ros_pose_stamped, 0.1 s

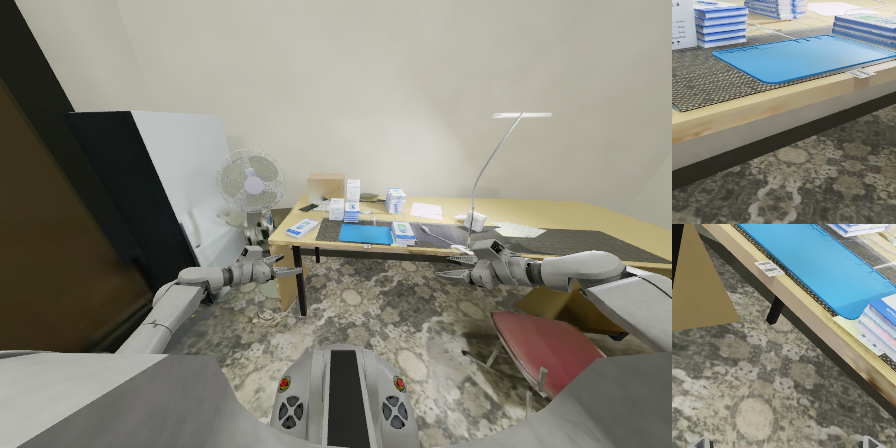R 281 -365 117, 74 34 -58, 59 -73 34, 69. L 385 218 51, 68 -65 -34, -69 -73 0, 118. Base. Camera -242 27 565, 89 0 -46, 0 -100 0
right_pose: {position: {x: 0.2814, y: -0.3655, z: 0.1167}, orientation: {x: 0.807, y: 0.370, z: 0.460, w: 0.002}}
right_gripper: {position: 0.0692}
left_pose: {position: {x: 0.3846, y: 0.2181, z: 0.0514}, orientation: {x: 0.761, y: -0.301, z: 0.533, w: 0.214}}
left_gripper: {position: 0.1185}
base: {forward: 0.0000, left: 0.0000, turn_left: 0.000}

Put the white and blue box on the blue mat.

right_gripper: {position: 0.0698}
left_pose: {position: {x: 0.3847, y: 0.2184, z: 0.0513}, orientation: {x: 0.762, y: -0.301, z: 0.532, w: 0.214}}
left_gripper: {position: 0.1192}
base: {forward: 0.0099, left: -0.0012, turn_left: 0.007}
